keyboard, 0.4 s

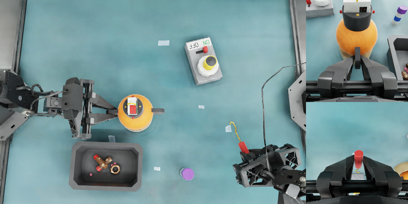R 259 701 5, -18 95 27, -94 -9 -33, 15. L -97 716 119, 88 48 -2, 0 -4 -100, 10. Camera 781, 2 98 20, 100 -2 0

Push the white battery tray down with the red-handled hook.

R> a19 r82 w10 k14 e8 j2 x15 L> x10
